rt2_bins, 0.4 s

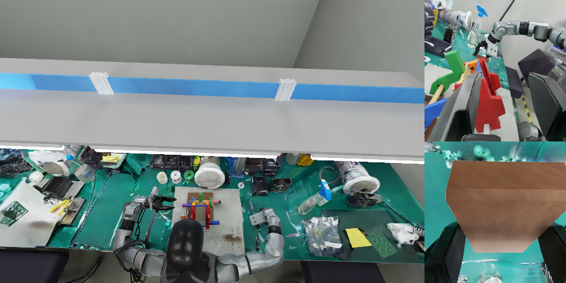R 274 -367 66, 20 -13 -97, 94 32 15, 57. L 245 127 252, 3 -100 6, -93 -1 38, 42. Camera -48 -66 1090, 64 3 -76, 7 -100 2

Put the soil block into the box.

0 120 167 149 201 97 148 205 124 81 172 64 138 77 121
